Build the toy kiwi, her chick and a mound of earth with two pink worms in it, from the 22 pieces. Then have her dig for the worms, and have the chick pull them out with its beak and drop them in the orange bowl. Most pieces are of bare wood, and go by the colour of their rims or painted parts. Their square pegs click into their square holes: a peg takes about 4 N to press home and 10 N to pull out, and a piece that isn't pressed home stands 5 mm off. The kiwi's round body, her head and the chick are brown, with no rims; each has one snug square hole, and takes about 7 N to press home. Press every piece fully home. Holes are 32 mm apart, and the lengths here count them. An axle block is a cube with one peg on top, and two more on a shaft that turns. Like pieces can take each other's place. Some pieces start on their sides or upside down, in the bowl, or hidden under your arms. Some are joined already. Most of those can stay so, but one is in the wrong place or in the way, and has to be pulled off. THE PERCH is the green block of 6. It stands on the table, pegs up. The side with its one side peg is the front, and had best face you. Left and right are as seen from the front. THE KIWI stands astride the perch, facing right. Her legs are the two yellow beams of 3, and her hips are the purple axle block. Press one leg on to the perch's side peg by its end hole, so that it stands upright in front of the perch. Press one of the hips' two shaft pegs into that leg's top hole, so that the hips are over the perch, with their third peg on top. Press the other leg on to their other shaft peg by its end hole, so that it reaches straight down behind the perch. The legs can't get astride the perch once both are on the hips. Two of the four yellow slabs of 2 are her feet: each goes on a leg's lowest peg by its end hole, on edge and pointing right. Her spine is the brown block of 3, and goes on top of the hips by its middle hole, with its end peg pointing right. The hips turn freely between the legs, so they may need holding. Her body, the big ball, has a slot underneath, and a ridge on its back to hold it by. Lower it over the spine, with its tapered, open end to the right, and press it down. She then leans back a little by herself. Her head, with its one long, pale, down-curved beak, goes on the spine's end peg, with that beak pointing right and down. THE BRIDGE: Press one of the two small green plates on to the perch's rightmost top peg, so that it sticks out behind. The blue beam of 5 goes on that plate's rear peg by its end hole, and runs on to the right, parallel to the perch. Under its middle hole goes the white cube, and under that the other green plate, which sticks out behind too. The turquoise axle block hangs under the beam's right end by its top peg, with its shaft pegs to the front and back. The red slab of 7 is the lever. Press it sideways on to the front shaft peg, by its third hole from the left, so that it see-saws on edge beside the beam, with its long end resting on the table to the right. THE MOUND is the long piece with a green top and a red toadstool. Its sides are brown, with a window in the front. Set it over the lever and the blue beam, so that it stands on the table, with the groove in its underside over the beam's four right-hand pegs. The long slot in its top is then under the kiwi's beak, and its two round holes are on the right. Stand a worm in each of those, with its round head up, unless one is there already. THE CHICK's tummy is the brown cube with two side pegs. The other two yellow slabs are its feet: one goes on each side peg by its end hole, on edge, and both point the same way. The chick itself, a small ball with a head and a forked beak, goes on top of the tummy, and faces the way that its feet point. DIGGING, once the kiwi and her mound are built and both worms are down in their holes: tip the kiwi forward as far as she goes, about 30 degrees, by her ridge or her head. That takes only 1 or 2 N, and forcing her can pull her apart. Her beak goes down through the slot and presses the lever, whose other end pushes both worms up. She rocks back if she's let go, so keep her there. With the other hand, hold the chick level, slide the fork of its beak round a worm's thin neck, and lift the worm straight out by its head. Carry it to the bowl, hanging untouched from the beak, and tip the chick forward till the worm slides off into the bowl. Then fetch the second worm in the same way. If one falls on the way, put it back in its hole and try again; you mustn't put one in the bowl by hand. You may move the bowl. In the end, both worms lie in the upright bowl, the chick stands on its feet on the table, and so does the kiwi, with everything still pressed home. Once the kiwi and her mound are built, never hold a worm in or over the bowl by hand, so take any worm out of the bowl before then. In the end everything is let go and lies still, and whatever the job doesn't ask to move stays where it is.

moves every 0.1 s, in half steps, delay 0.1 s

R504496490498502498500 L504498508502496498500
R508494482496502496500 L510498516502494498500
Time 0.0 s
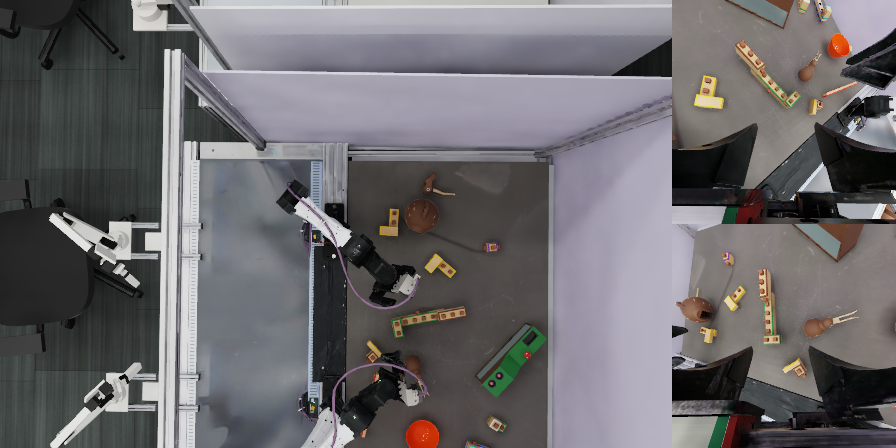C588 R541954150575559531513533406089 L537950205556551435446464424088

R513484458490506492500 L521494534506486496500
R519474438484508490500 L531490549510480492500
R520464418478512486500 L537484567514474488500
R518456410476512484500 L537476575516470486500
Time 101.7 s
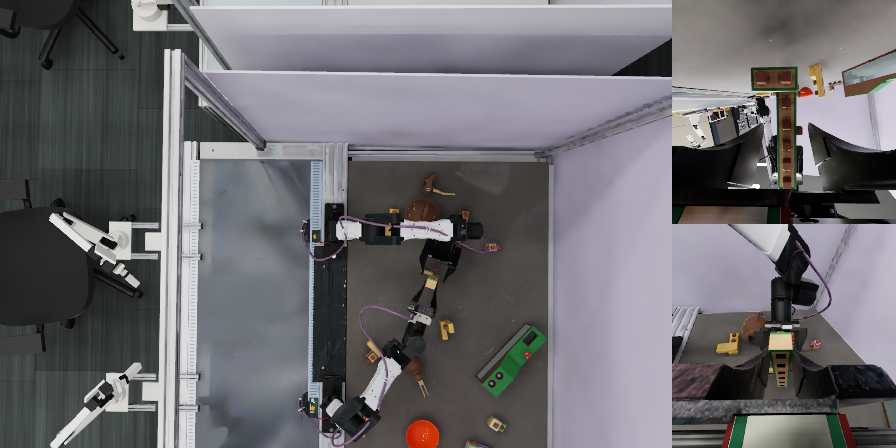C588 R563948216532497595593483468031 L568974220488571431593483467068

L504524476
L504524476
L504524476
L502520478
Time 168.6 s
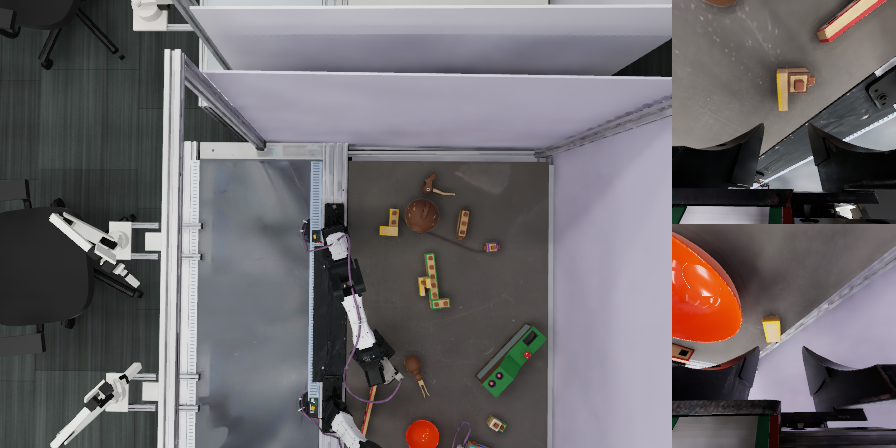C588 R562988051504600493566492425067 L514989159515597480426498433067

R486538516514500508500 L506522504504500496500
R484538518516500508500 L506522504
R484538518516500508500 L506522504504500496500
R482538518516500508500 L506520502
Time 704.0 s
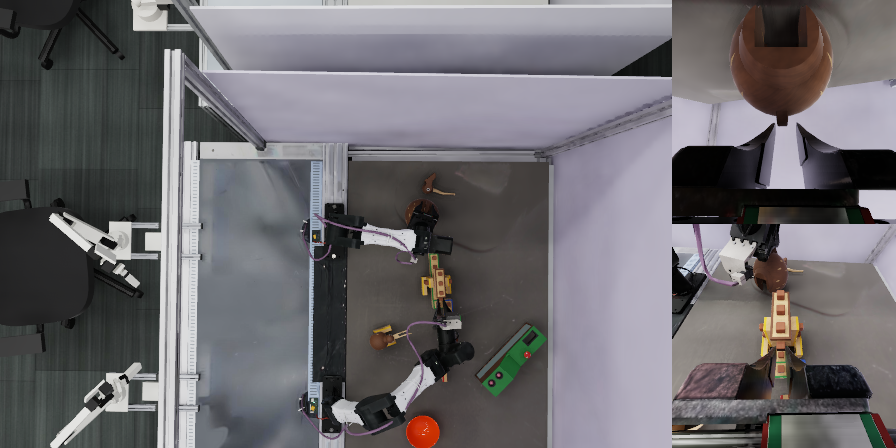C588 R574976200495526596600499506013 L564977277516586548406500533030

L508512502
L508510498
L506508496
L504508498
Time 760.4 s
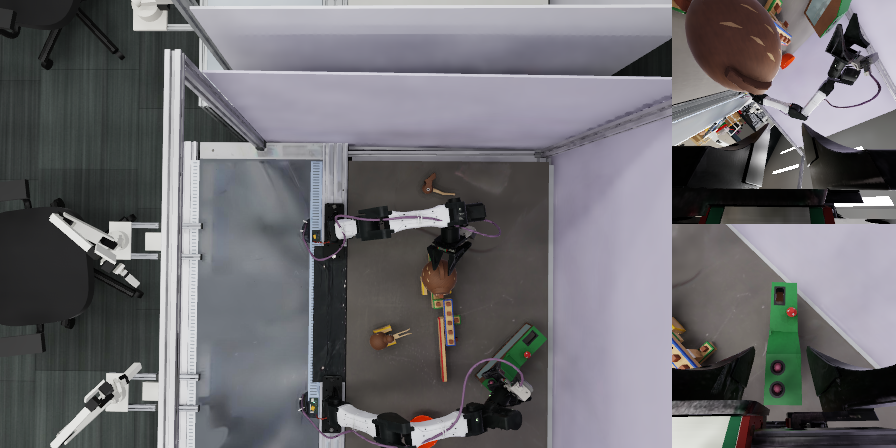C588 R629968142560549563573498432083 L573948225507549413572437470047

R514514498 L488494480509530448500
R514514498 L490494484509524458500
R514514498 L490492484509524458500
R514514498 L490490484509524458500
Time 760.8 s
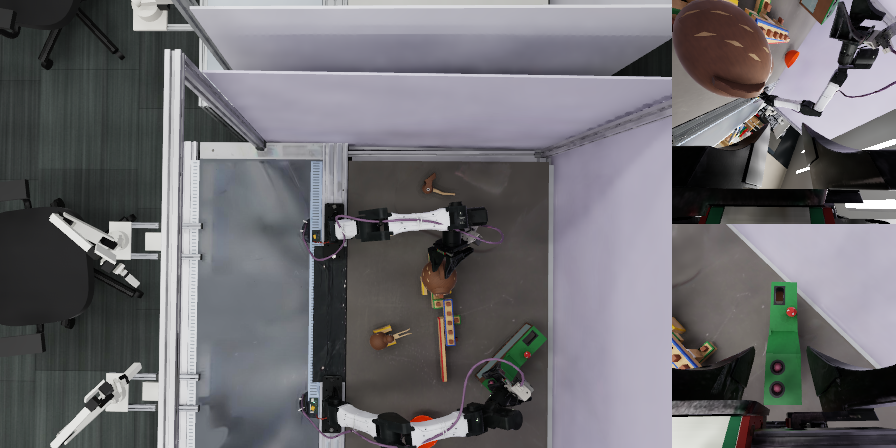C588 R629968142560549563573499431083 L572948223506549413556426462047

R516514498 L490490484509522460500
R516514500 L490492484507520464500
R516514500 L490496488507514474500
R514512500 L490496492508510480500
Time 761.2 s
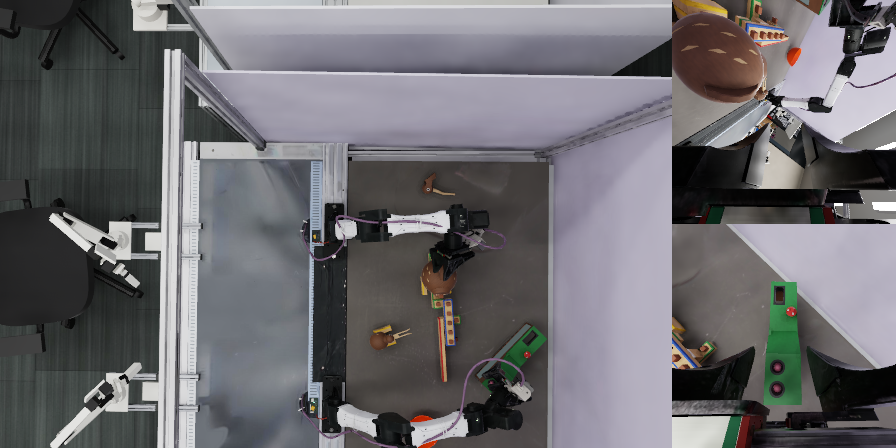C588 R630968141560549563573499431083 L571947222506549413542419458047

R514512500 L492496492506508484500
R514512500 L492496492506506486500
R514512500 L492496492506506486500
R514512500 L492494492506506488500
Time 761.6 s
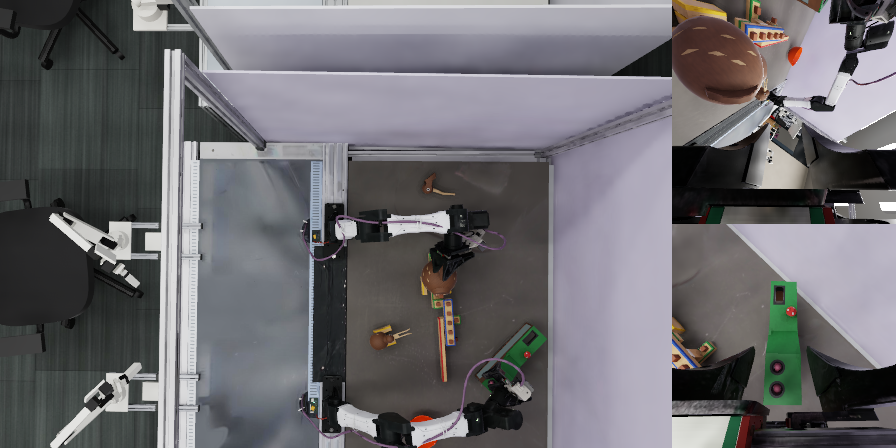C588 R630968141560549563573499431083 L571947222505549413540419457047

R512512500 L492494492506506488500
R506510500 L492494492506506488500
R502504500 L492496492506506488500
L492496492506506490500
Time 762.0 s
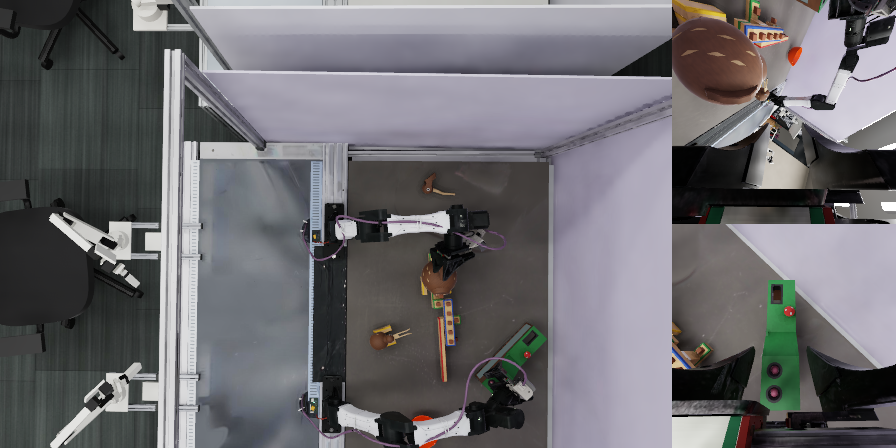C588 R631970141560550562572499431083 L571947222506549413539419457047

R502494500 L492496492506506490500
R502494500 L492496492506506490500
R502494500 L492498492506504490500
L492498492506504490500
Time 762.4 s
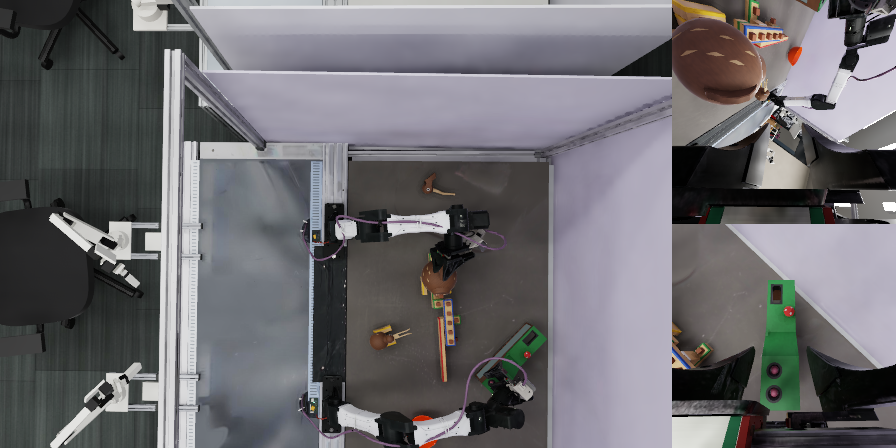C588 R631970141560550562572499431083 L571946222506549413539418457047

L492498492506504490500
L492498492506504490500
L492498492506504490500
L492498492506504490500
L492500492506504492500
L496506496506504496500
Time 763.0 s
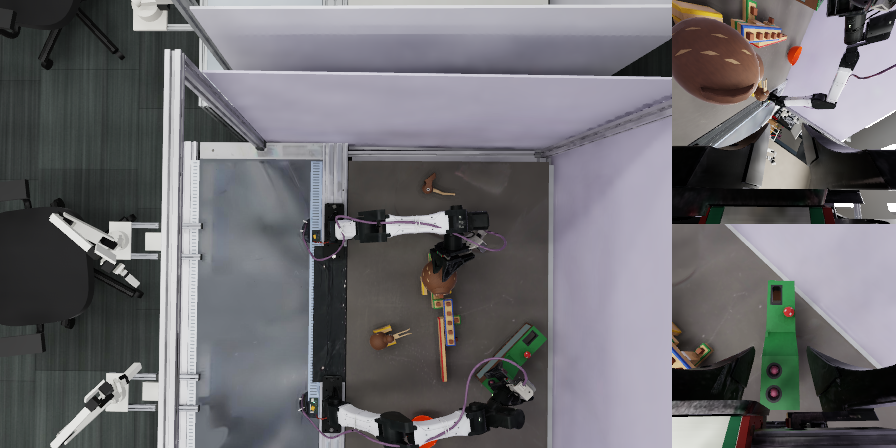C588 R631970141560550562572499431083 L571945221506549413536417456047

L498514500
L502518504
L502516504
L502516504
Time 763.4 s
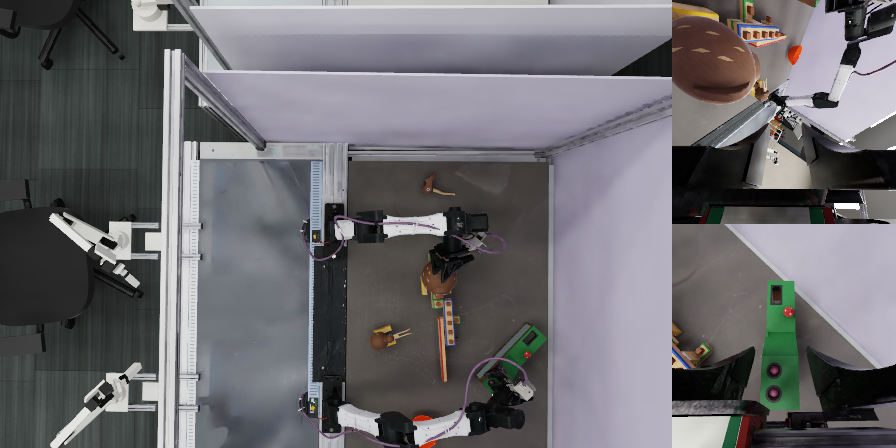C588 R631970141560550562572499431083 L570944220507549413533417455047

L502516504
L502514502504502498500
L502512500504504494500
L500508496504510484500
L500504492504516474500
L502500490505522462500
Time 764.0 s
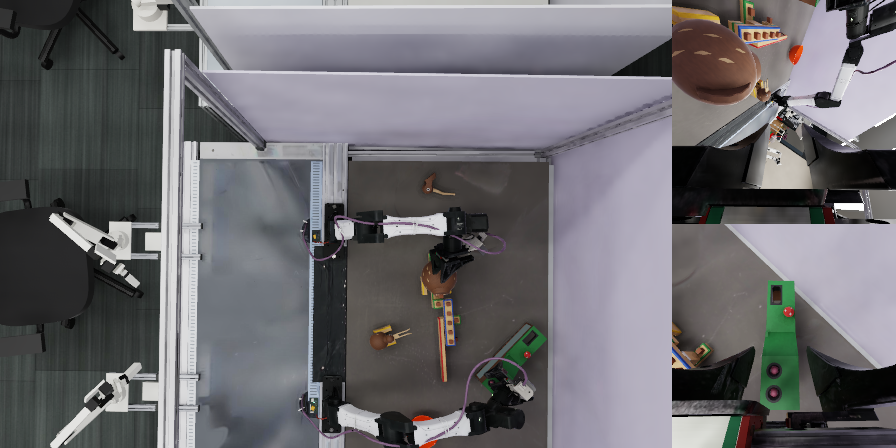C588 R631970141560550562572499431083 L570945220506550413530416454047

L504498488505526456500
L506498490505526450500
L508502490505526448500
L510510490505526448500
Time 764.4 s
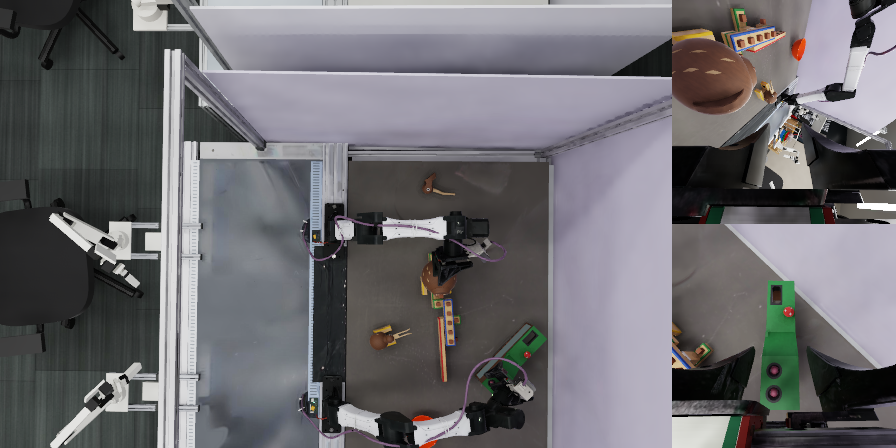C588 R631970141560550562572499431083 L570945218505550413509413451047

L512512490505526446500
L512514488503528444500
L512516488503528446500
L512520488503526446500
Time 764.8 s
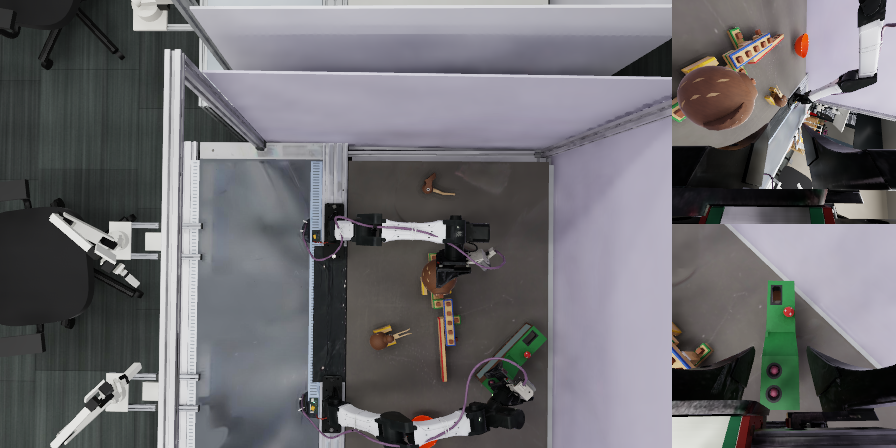C588 R631970141560550562572499431083 L571946216505549413483415451047

L512524488503526448500
L512524488503526448500
L516522488503526448500
L516520488503526448500
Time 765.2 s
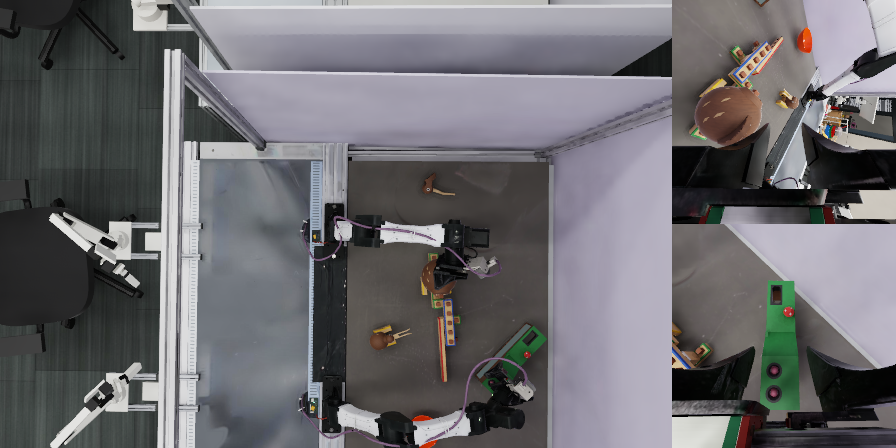C588 R631970141560550562572499431083 L571948214505549413458422454047

L516520486503526448500
L516520486503526448500
L516518486503526446500
L518518486503526446500
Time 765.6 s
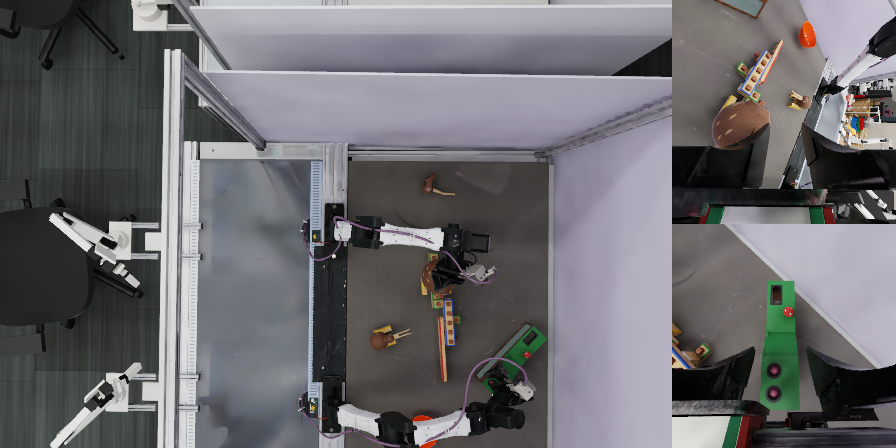C588 R631970141560550562572499431083 L573950211505548412434436461047

L518516484503526446500
L520516484501526446500
L520516484501526448500
L520514484501524448500
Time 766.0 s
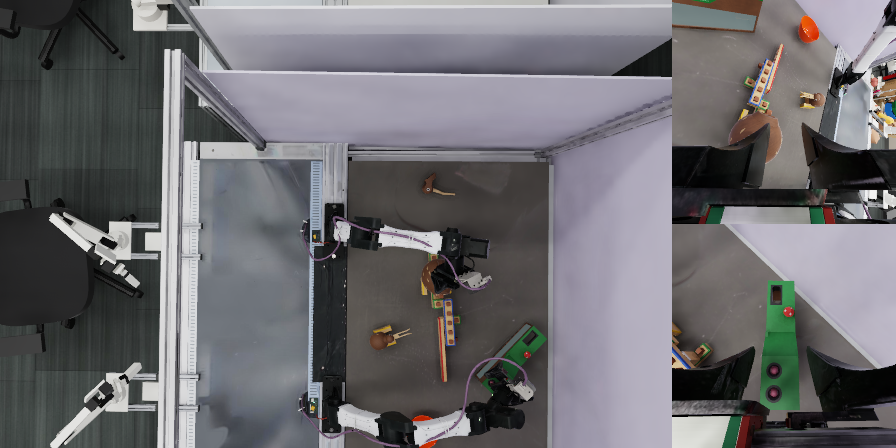C588 R631970141560550562572499431083 L575952209505547412418451470047

L520510482501524446500
L518510480501524448500
L518506482501522450500
L518506486501518460500
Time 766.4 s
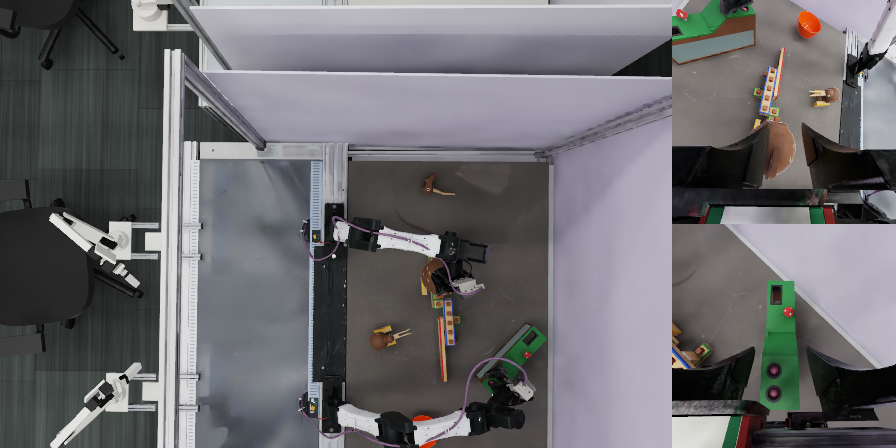C588 R631970141560550562572499431083 L576953206505546411406471480047

L516508488501516462500
L516508488501516462500
L512508488501514466500
L512506490501512470500
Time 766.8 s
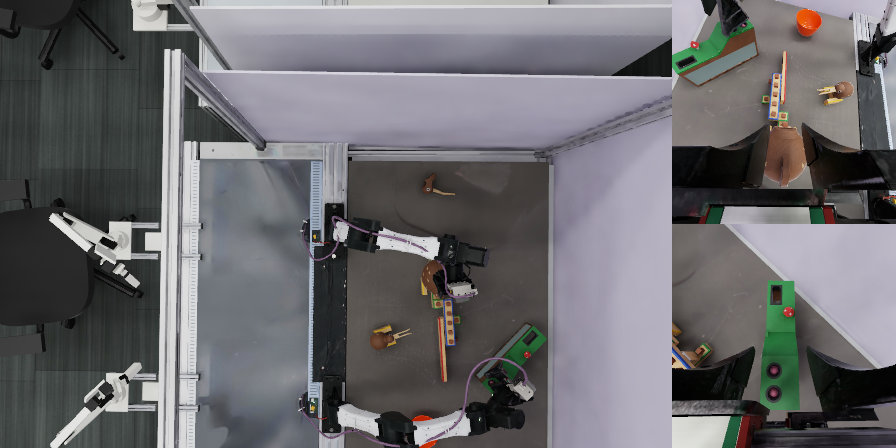C588 R631970141560550562572499431083 L578953204505545411401488489047

L510504494502508478500
L508506498502504486500
L506508500502502492500
L504508500
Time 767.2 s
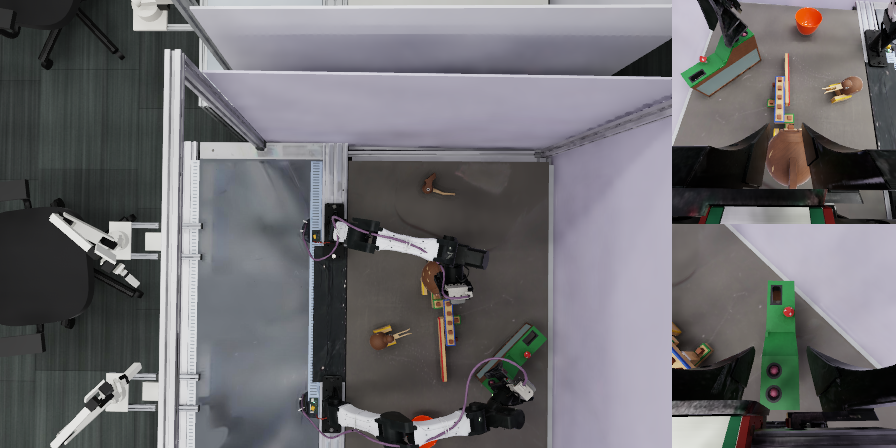C588 R631970141560550562572499431083 L579953202505544410400497493047

L502508500
L502508500
L502508500
L502508500
L502508500
L500508500
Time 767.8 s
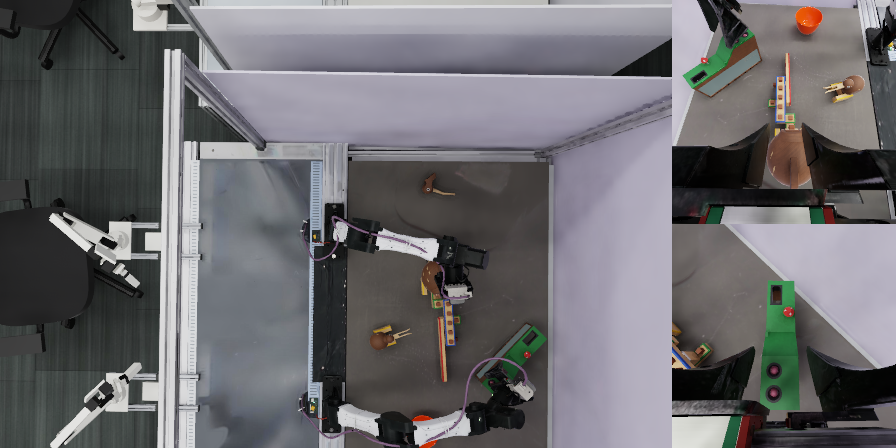C588 R631970141560550562572499431083 L579953202505544410400499493047

L500504500
hold
hold
hold
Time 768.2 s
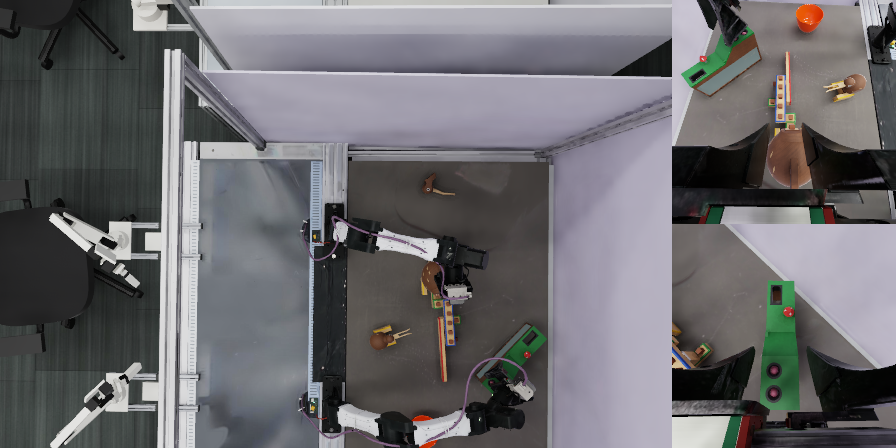C588 R631970141560550562572499431083 L579954202506545411400499493047

R500506502
R502510504
R504516506
R504520508500502498500
R506524510
R508526512
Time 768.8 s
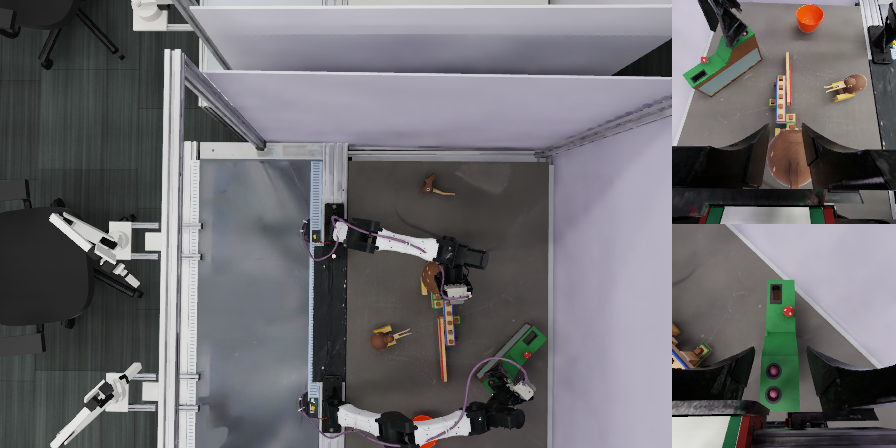C588 R632970141560550562572499431083 L579954202506545411400499493047

R504530512
R502538510
R502542510
R502544510
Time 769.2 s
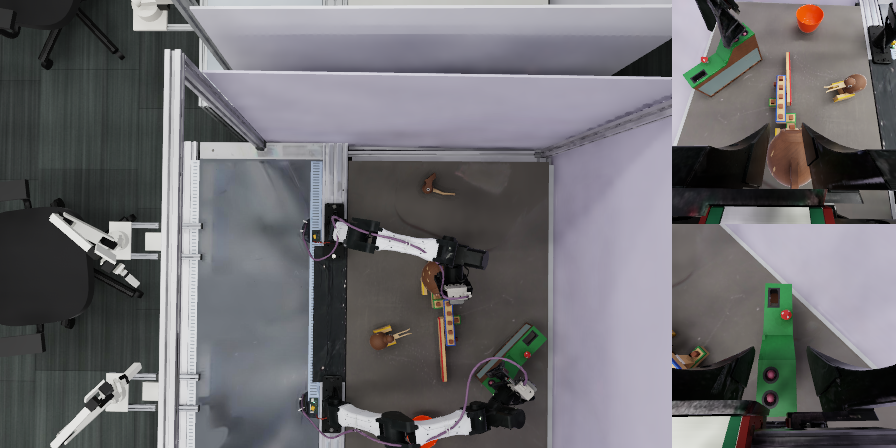C588 R633971142562548562572498431083 L579954202506545411400499493047

R502546512
R500542512
R500542514
R500540516
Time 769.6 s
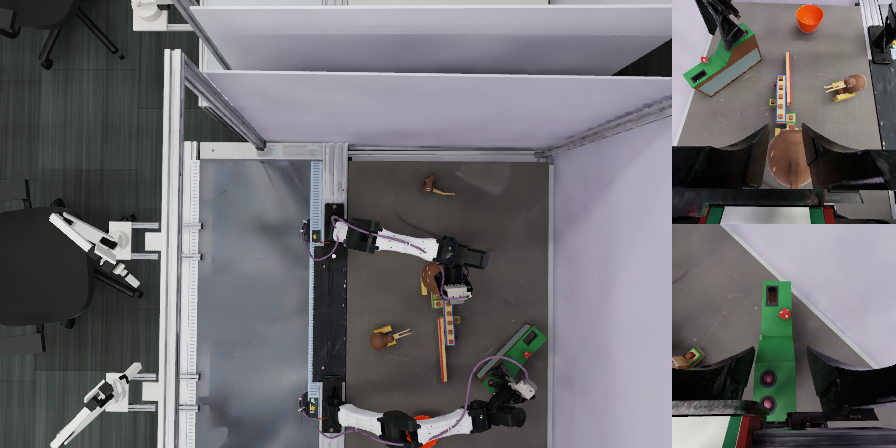C588 R634973142562548562572498430083 L579954202506545411400499493047

R500536516
R496534516
R494530516
R494524514
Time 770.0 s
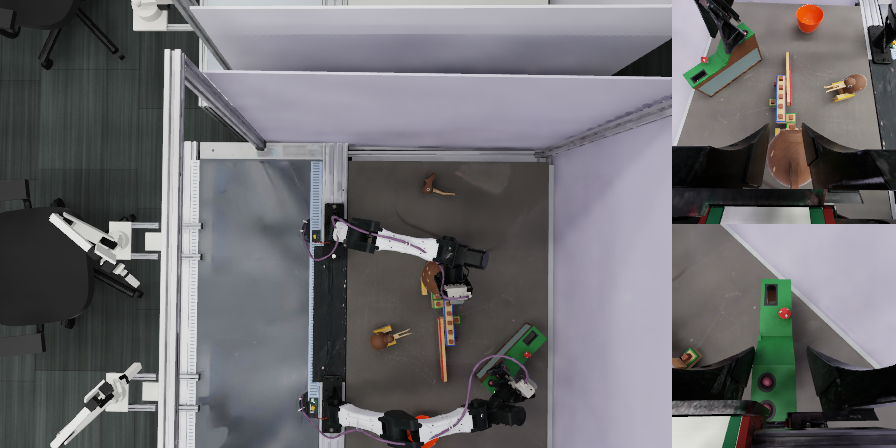C588 R635975142562549562572498430083 L579954202506545411400499493047

R494524514
R494524512
R494524512
R494522512
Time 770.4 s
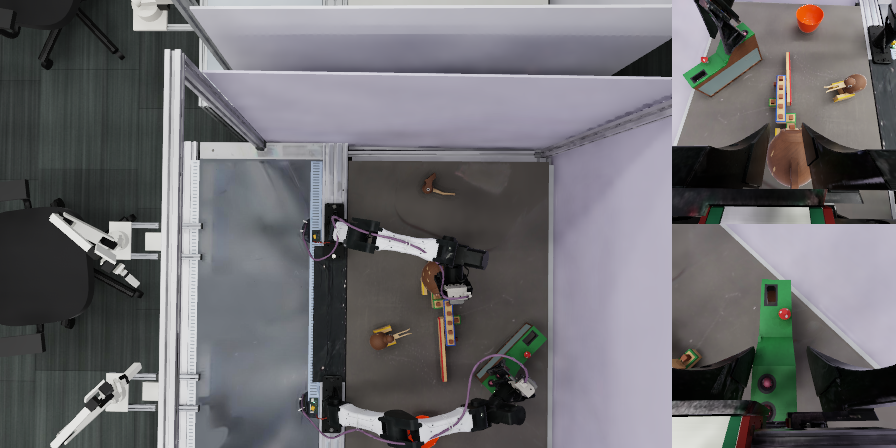C588 R635976142562548562571498430083 L579954202506545411400499493047

R496518508
R496520506
R496520506
R496520506
R494520506
R494520506
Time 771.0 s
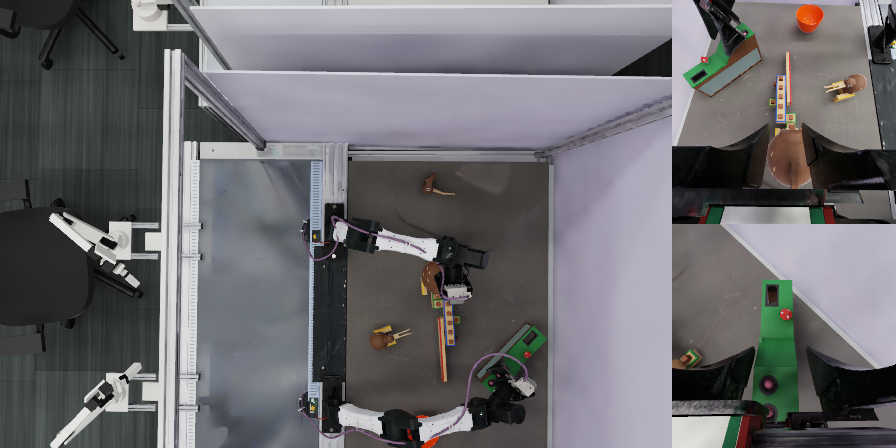C588 R635976143562548562571498430083 L579954202506545411400499493047

R494518506
R498512506
R498510504
R498510504
R498510504
R498510504
R498510504
R496510504
R496510504
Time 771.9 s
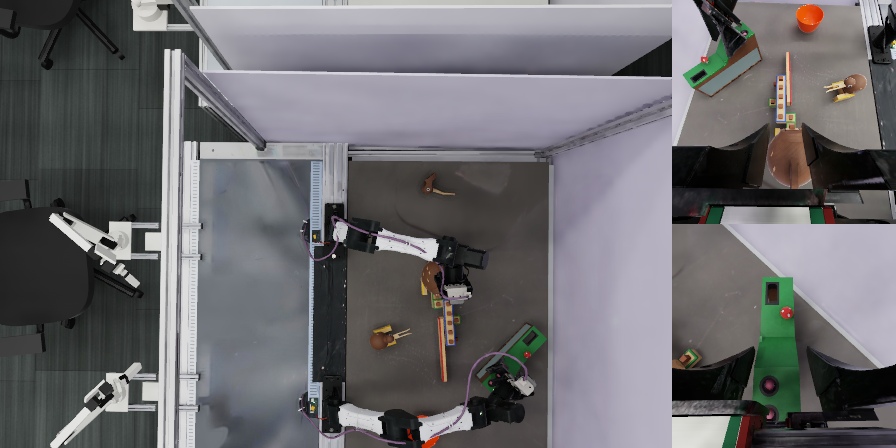C588 R635977143562549561571498430083 L579954202506545411400499493047

R496508504
R498504502
hold
hold
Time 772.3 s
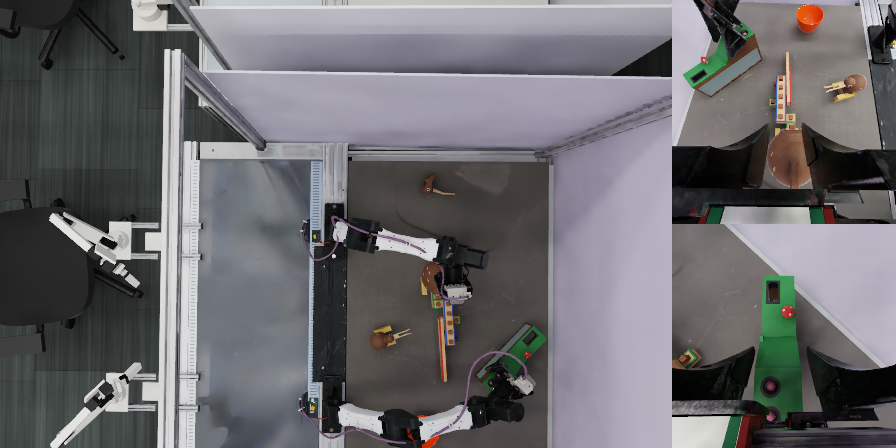C588 R634978143562549561571498430083 L579954202506545411400499493047

R500502502500500500460
R500500502500500500460
R500498502500500500460
R500500498500500500460
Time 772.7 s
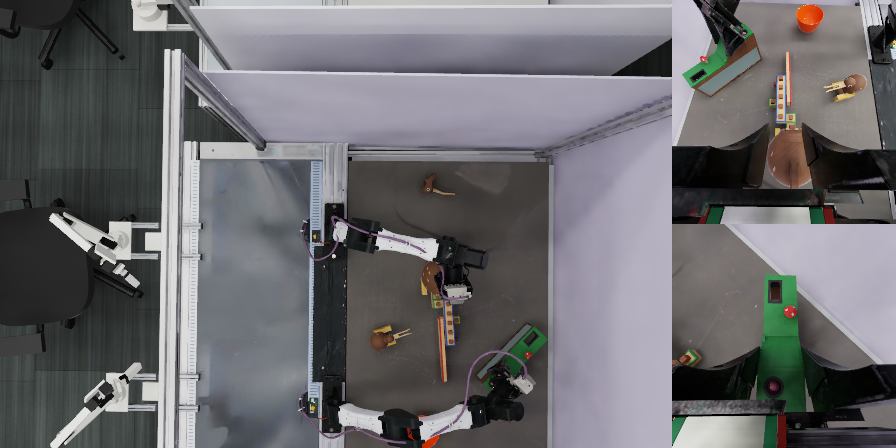C588 R634978144562549561571499430064 L579954202506545411400499493047

R500500498500500500460
R500500498500500500460
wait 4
R500494500
R500486500
R498472500500498500490
R494458500498496502490
R482442502494488502490
